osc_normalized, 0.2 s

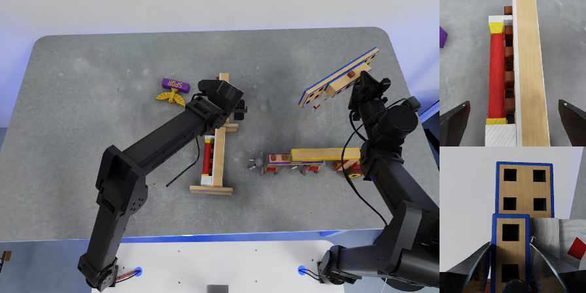R 463 -381 251, 100 7 0, 0 0 -100, 31. L 479 -8 89, 63 -4 -77, -4 -100 2, 82. Camera 5 -8 847, 41 0 -91, -1 -100 0

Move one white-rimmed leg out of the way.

[0.000, 0.000, 0.000, 0.000, 0.000, 0.000, 1.00, 0.002, -0.003, 0.002, -0.001, 0.005, 0.003, -0.87]
